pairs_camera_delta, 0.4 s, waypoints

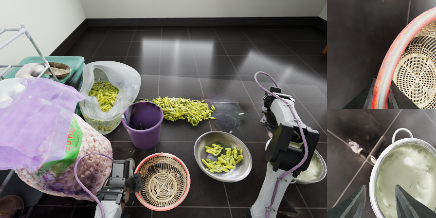R 560 100 831, 58 56 59, 51 32 -80, 38. L -118 314 745, 19 21 96, 94 -32 -11, 13. Camera 820, -1 -70 -71

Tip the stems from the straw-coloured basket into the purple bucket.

R: position x=+0 y=+0 z=+0 rotation rx=+0.1 ry=+0.0 rz=+0.0 grip=+1 | L: position x=+0 y=+0 z=+1 rotation rx=+0.3 ry=+0.3 rz=+0.5 grip=+34
